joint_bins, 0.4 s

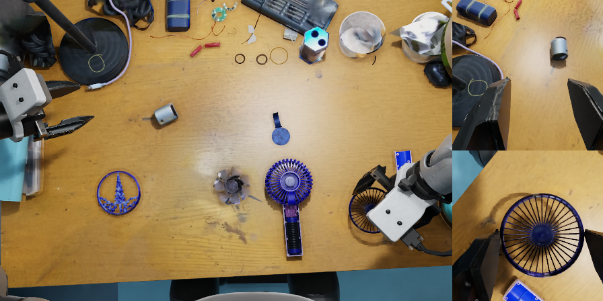R joints -53 -89 72 -6 18 -34 68, 148 -196 44, -33 36 -87, 75 66 -1, 70. L joints -65 84 -66 35 -59 -5 -72, 321 242 114, 33 -72 -62, -91 -41 -1, 47. Camera 165 -4 714, 12 5 -99, -4 -100 -6

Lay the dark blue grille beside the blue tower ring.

103 130 119 71 148 209 126 202 128 128 128 128 128 128 128 146
